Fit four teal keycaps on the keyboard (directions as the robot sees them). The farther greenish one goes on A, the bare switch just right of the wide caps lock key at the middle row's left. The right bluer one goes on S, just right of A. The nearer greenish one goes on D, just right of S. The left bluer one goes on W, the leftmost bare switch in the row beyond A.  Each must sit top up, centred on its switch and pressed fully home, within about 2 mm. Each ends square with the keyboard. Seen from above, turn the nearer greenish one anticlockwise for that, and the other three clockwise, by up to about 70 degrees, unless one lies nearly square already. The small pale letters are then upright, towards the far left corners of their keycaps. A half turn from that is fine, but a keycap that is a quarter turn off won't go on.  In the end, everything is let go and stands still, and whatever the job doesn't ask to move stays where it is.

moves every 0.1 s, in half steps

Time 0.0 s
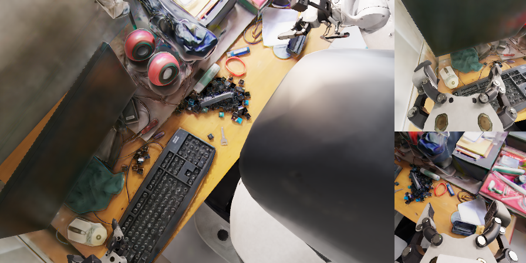C581 R560712371420557518522499598121e642682288 L431708220438528574577501564120e540679139

L513504518501506492460
L527510538501512483460
L546512566501520473460
L558516582502526465460
L569514594502528465460
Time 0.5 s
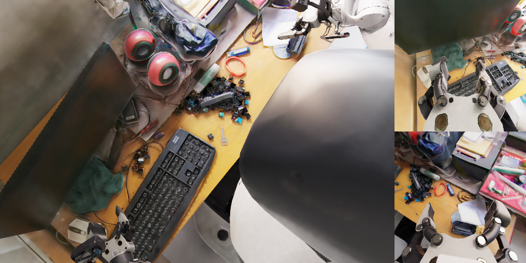C581 R560712371420557518522499598121e642682288 L441712233458540582583482552055e533680138

L573516595500526463460
L580516597497524466475
L581516596493524470489
L584516596491524474500
L586514595488524479500
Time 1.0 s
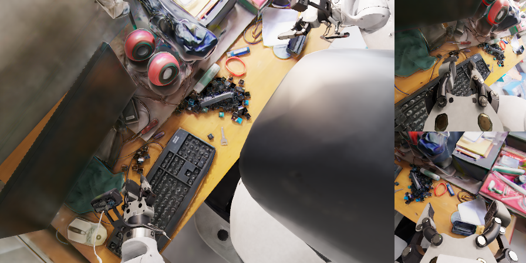C581 R560712371420557518522499598121e642682288 L462718257488554583583460538023e519687143

L589514593483524483500
L589514593480526488500
L590514591476526494500
L592516590472528498500
L595516587469530503500
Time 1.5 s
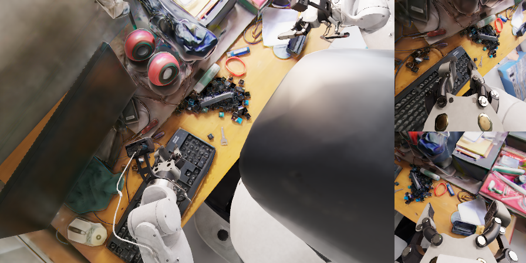C581 R560712371420557518522499598121e642682288 L484724278510573567588461529023e503696164

L594516586467532507500
L588516580465532511500e416502636
L583518574465532517500e417484641
L573524564464534523500
L573524561466532521500
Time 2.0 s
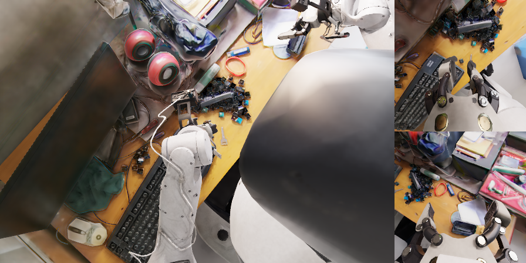C581 R560712371420557518522499598121e642682288 L507730295515592536597478514023e484694199

L557528552464532525500
L550532550465532530500e458388667
L535532541472526526500
L524530532480520522500
L516528516485512513500e519460563
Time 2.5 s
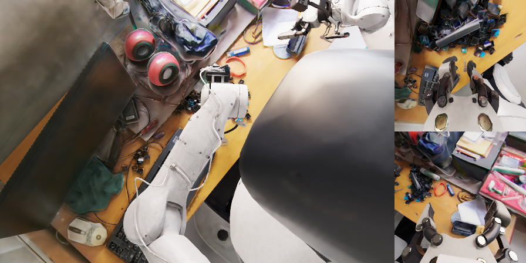C581 R560712371420557518522499598121e642682288 L519738305503599509600497495023e478675230

L508524509491506508500e508468538
L497514505497502505500
L498504501
hold
hold
L501508502
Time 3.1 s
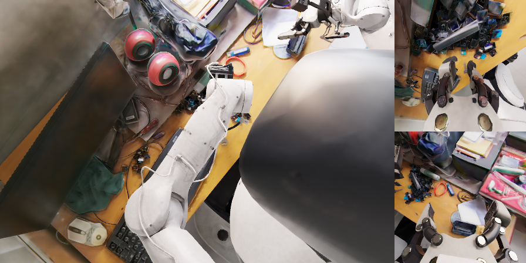C581 R560712371420557518522499598121e642682288 L519740306501600507600500493023e479671235

L501514502
L503516500
L504516499e491478511
L503516500e488470513
L491508502
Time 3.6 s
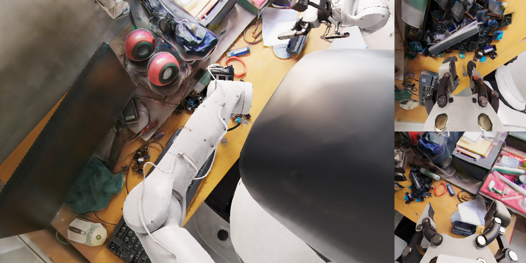C581 R560712371420557518522499598121e642682288 L520744306501600507600499493023e478668237

L496508501
L503512500
L504516502e498484510
L504516502e498480513
L494514502
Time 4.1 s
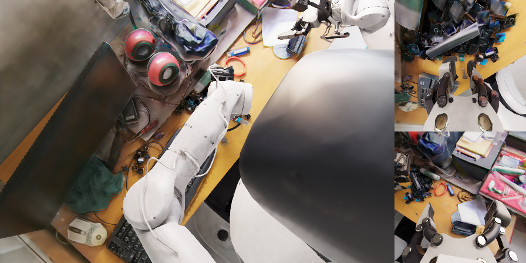C581 R560712371420557518522499598121e642682288 L520747306501600507600500493023e478666238

L497510500
L502510499
L503512500
L500512500e498488507
L500510500e498486507
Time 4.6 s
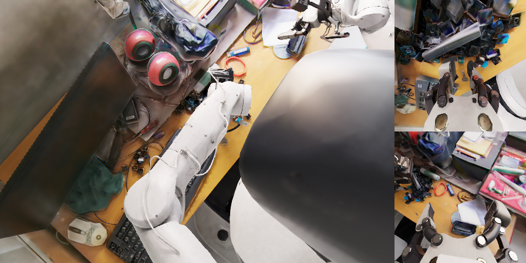C581 R560712371420557518522499598121e642682288 L521749306501600507600499493023e478666239

L496508501
L500510500
L501510502
L500508500
L500506500
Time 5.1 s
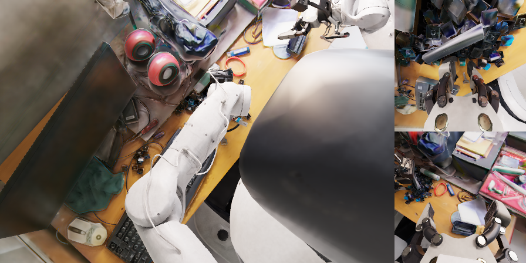C581 R560712371420557518522499598121e642682288 L520751306501600507600500493023e479666239

hold
hold
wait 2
L502500499500500500495
L500500500500500500495
L500500500500500500490
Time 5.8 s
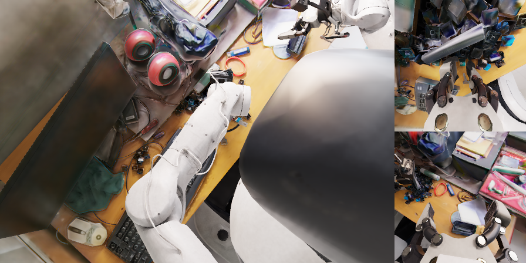C581 R560712371420557518522499598121e642682288 L520751306501600507600500493017e479666239

L500500500500500500491
L500500500500500500493
L500500500500500500494
L500500500500500500495
L500500500500500500495
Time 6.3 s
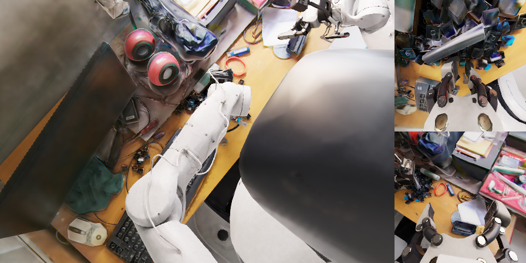C581 R560712371420557518522499598121e642682288 L520751306501600507600500493012e479666239

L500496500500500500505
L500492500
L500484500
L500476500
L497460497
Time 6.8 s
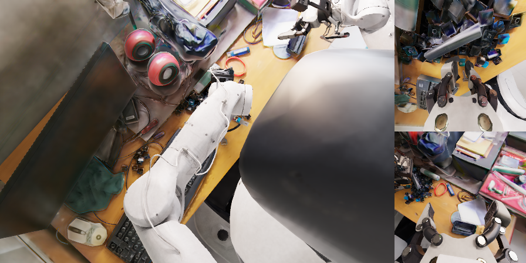C581 R560712371420557518522499598121e642682288 L521748306500600507600500492012e477664239

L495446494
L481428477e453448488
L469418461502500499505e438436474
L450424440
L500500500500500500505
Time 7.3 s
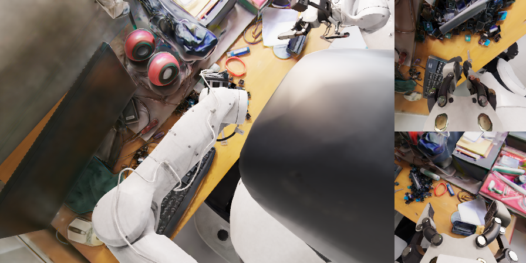C581 R560712371420557518522499598121e642682288 L515733299501600507600500493003e466654234

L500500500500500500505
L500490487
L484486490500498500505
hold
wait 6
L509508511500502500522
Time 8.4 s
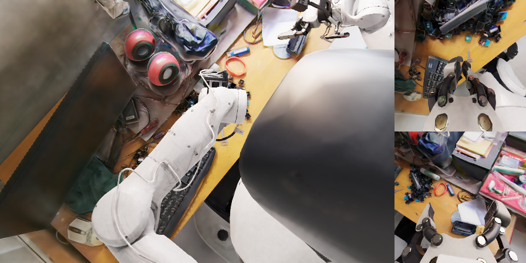C581 R560712371420557518522499598121e642682288 L515732298501600507600499493000e466654234

L515518521500502500522
L523536530501502502515
L524550537e541512536
L519552526e537512529
L509548516
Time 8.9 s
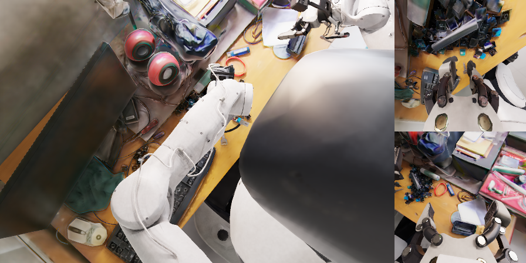C581 R560712371420557518522499598121e642682288 L520742305501600508600500492022e474656240

L504536505
L504524502
L501512502
L501504502
hold
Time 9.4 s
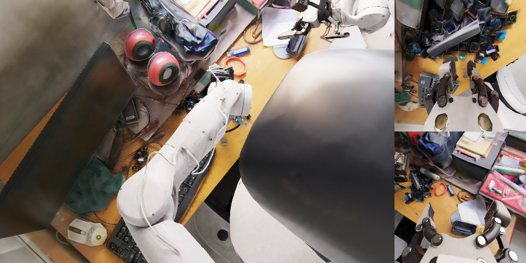C581 R560712371420557518522499598121e642682288 L520746306501600507600500492022e476659241

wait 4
L500506500
L500512500500502500500
L500512500
L500512500
L500512500
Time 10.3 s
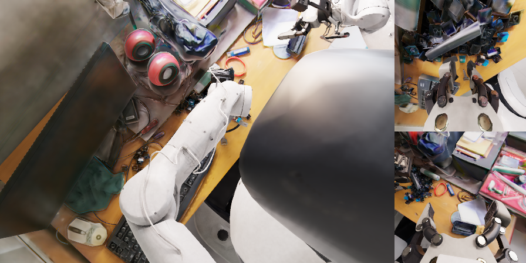C581 R560712371420557518522499598121e642682288 L520748306501600507600500491022e477660241

L500510500
L500508500
L500510500
L502510499
L502508499
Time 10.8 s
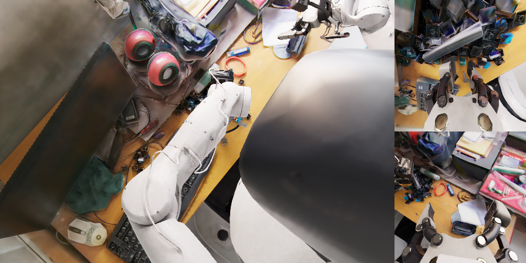C581 R560712371420557518522499598121e642682288 L520751306501600507600500491022e477661241

L500506500
L500506500
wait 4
L500502500
hold
L500502500500500500495
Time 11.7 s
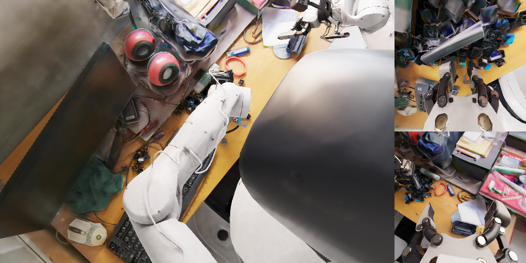C581 R560712371420557518522499598121e642682288 L520752306501600507600500491021e478662241

L500502500500500500495
L500502500500500500490
L500500500500500500492
L500500500500500500493
L500500500500500500494
